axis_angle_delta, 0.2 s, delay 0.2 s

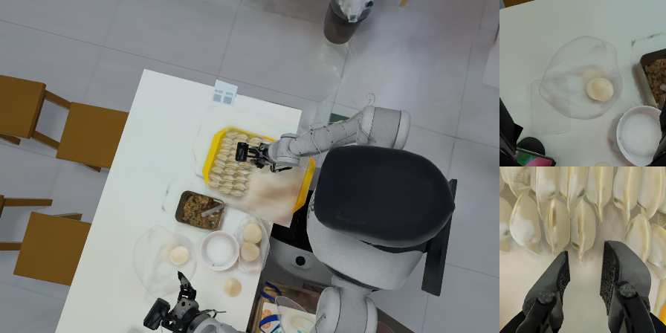R 330 -160 61, 50 6 -87, 12 -99 0, 26. L 461 346 352, 80 -23 -56, -27 -96 1, 120. Camera 289 85 1365, 3 -15 -99, -97 -26 1

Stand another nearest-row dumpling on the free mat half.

right position: 0.8 0.1 -0.6; rotation: -0.06 -0.54 -0.84 0.3; gripper: 2.7
